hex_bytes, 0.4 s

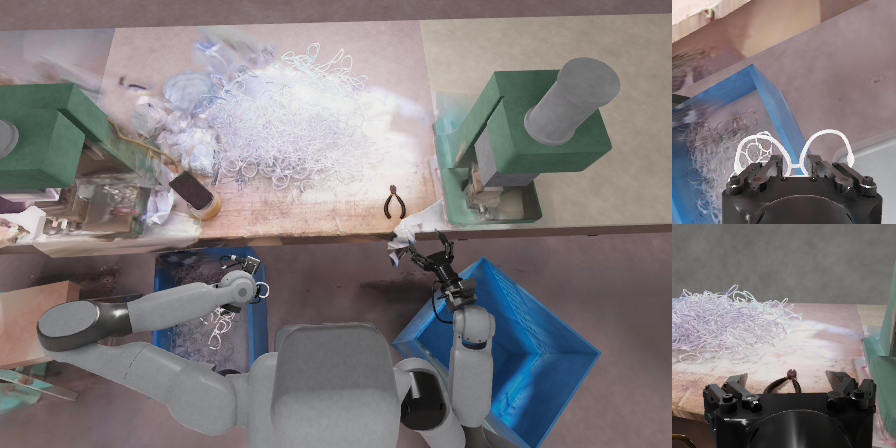R 260 1010 346, -32 25 91, 95 2 32, 88. L -298 1208 223, -13 97 20, 93 19 -32, 24. Camera 1154, 0 94 35, 100 0 0

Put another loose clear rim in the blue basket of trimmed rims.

8008008008008008000006396D7A0D845749820FFF
